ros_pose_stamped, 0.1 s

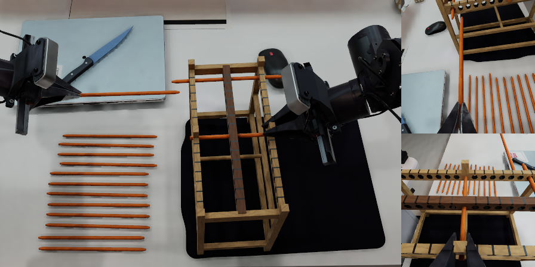R 359 -133 201, -2 86 -50, 100 2 -1, 12. L 452 189 186, 9 -82 -56, -99 0 -17, 5. Camera 0 2 830, 49 -3 -87, -6 -100 1
right_pose: {position: {x: 0.3589, y: -0.1330, z: 0.2011}, orientation: {x: -0.610, y: -0.617, z: -0.345, w: 0.359}}
right_gripper: {position: 0.0119}
left_pose: {position: {x: 0.4523, y: 0.1893, z: 0.1858}, orientation: {x: 0.595, y: -0.653, z: 0.379, w: 0.274}}
left_gripper: {position: 0.0046}

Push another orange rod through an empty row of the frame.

right_pose: {position: {x: 0.3588, y: -0.1329, z: 0.2011}, orientation: {x: -0.610, y: -0.616, z: -0.345, w: 0.359}}
right_gripper: {position: 0.0000}
left_pose: {position: {x: 0.4523, y: 0.1784, z: 0.1894}, orientation: {x: 0.594, y: -0.648, z: 0.386, w: 0.280}}
left_gripper: {position: 0.0000}
